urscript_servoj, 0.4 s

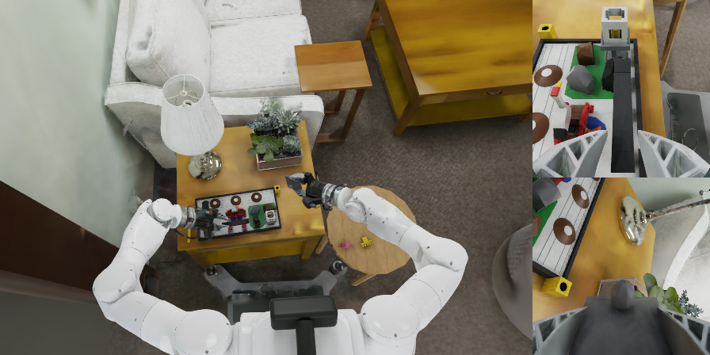R joints -37 -40 5 -81 -16 -16 3, 541 -81 170, 53 69 -50, 50 22 84, 58. L joints 37 -31 -4 -67 -38 -13 -56, 417 195 113, 6 -70 -71, -100 -8 0, 23. Camera 17 59 1433, 40 -2 -92, -7 -100 -1
servoj([-0.6431, -0.6967, 0.0792, -1.4063, -0.2833, -0.2863, 0.0540]) # right
rq_move(119) # right
servoj([0.6372, -0.5397, -0.0687, -1.1728, -0.6637, -0.2301, -0.9800]) # left
rq_move(200) # left

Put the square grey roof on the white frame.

servoj([-0.8119, -0.6749, 0.1416, -1.5630, 0.0662, -0.1544, -0.0276]) # right
rq_move(145) # right
rq_move(202) # left
